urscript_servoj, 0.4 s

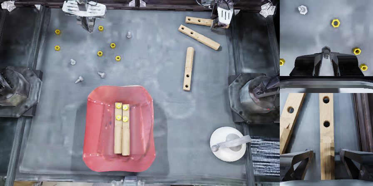R joints -77 14 27 20 45 -82, 350 -332 21, 3 25 -97, 99 -15 -1, 52. L joints 44 13 14 -1 63 -41, 260 188 83, -2 1 -100, -9 -100 -1, 9. Camera -246 -27 831, 30 1 -95, 3 -100 0
servoj([-1.3468, 0.2388, 0.4794, 0.3480, 0.7796, -1.4236]) # right
rq_move(44) # right
servoj([0.7684, 0.2215, 0.2518, -0.0150, 1.1073, -0.7222]) # left
rq_move(216) # left

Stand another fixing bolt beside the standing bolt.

rq_move(47) # right
servoj([0.6356, 0.5052, -0.1195, -0.0168, 1.1740, -1.0634]) # left
rq_move(255) # left
